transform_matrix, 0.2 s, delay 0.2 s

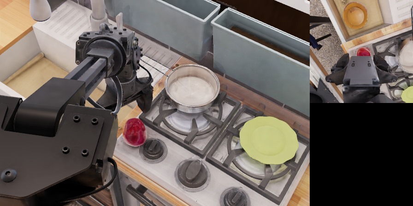R 249 118 69, -1 0 -100, 92 -38 -1, 55. Camera -20 -122 587, 48 33 -81, 57 -82 0
matrix: 0.381 0.924 -0.010 0.249 0.925 -0.381 0.002 0.118 -0.002 -0.010 -1.000 0.069; gripper: 0.055

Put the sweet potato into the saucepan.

matrix: 0.373 0.928 -0.003 0.248 0.928 -0.373 0.006 0.106 0.004 -0.005 -1.000 0.064; gripper: 0.056
